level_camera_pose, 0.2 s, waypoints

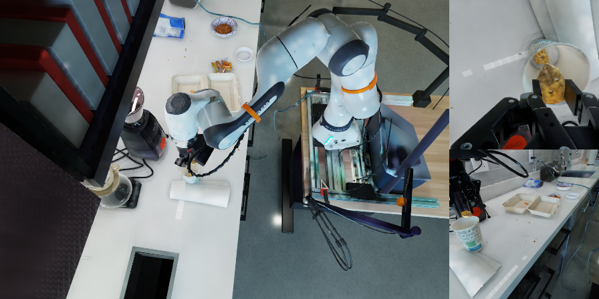R -138 960 445, -3 100 -1, -44 -2 -90, 32. Camera 1114, -1 89 45, 100 1 0
R466740361497600499456498410032

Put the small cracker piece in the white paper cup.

R464741359500600500454500411032
